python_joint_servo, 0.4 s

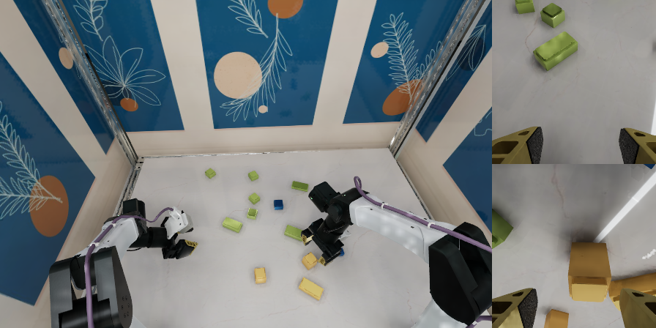R joints 27 101 71 -57 -16 86, 267 -118 62, -9 26 -96, -86 -51 -5, 56. L joints 15 95 56 -45 52 80, 312 254 88, 27 -74 -61, -93 -37 4, 54. Camera -56 76 814, 68 0 -74, -2 -100 -3
right.servo_j([0.474, 1.766, 1.239, -0.999, -0.272, 1.507])
right.gripper.move(0.056)
left.servo_j([0.270, 1.654, 0.969, -0.781, 0.916, 1.402])
left.gripper.move(0.054)

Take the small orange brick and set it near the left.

right.servo_j([0.482, 1.813, 1.217, -0.959, -0.270, 1.515])
left.servo_j([0.105, 1.382, 0.713, -0.457, 0.874, 1.037])
left.gripper.move(0.056)
